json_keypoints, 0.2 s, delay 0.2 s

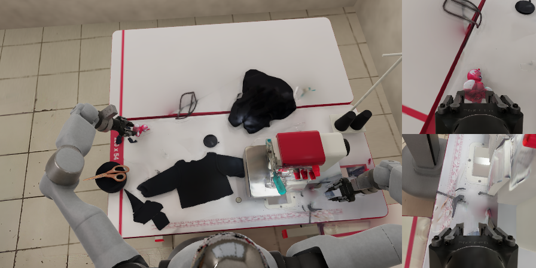R 252 -495 59, 0 36 -93, 99 11 4, 29. L 625 311 42, 17 -47 -86, -94 -34 0, 40. Camera 40 39 1326, 39 -2 -92, -8 -100 -1
{"right": {"points": [252.0, -537.6, 171.3, 227.1, -497.2, 58.4, 275.9, -491.8, 60.2]}, "left": {"points": [604.7, 367.6, 145.5, 596.3, 300.7, 41.9, 652.7, 320.7, 41.6]}}

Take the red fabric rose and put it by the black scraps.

{"right": {"points": [319.4, -614.2, 163.1, 290.8, -588.3, 46.9, 338.2, -579.2, 47.3]}, "left": {"points": [608.4, 370.8, 127.8, 586.7, 299.2, 24.0, 670.1, 329.2, 23.8]}}
